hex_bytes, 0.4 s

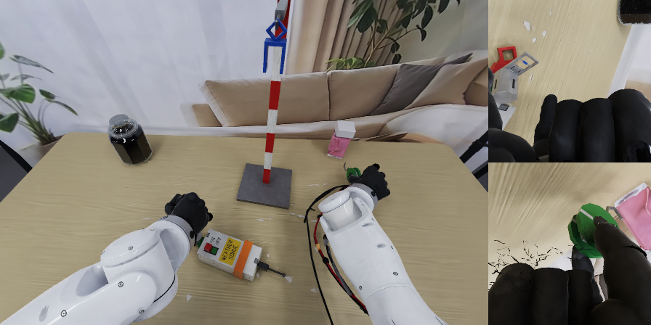R 359 560 449, -9 41 91, -100 -1 -9, 20, tips 13 -134 200, 20 -152 190, -4 -128 129, 4 -129 100, 23 -132 101. L -160 504 258, -44 89 10, 35 7 94, 64, tips -39 118 201, -21 198 197, -21 139 96, -6 135 87, 10 128 81. Camera 621, -1 74 68, 100 1 0

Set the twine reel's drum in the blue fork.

7618AA58979B7A163EFFF8008008008008008008008008008008008008008008008707F77818F666D83E42C7F37F38007F480E802800800800800800800800800800
